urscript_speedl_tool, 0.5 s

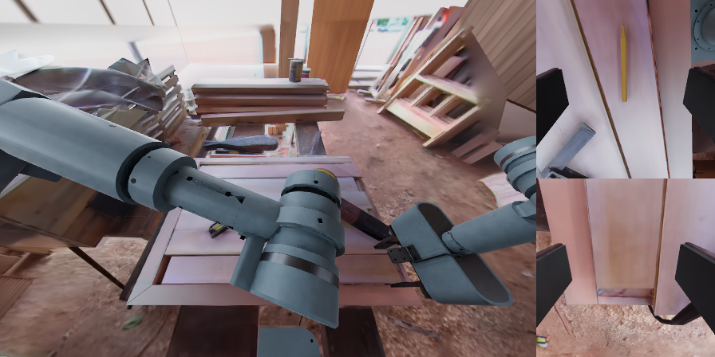R 311 435 78, 0 100 0, 0 0 100, 79. L 38 421 77, 0 100 0, -21 0 -98, 88. Base. Camera 602, 0 77 64, 100 0 0

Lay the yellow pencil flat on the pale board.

halt
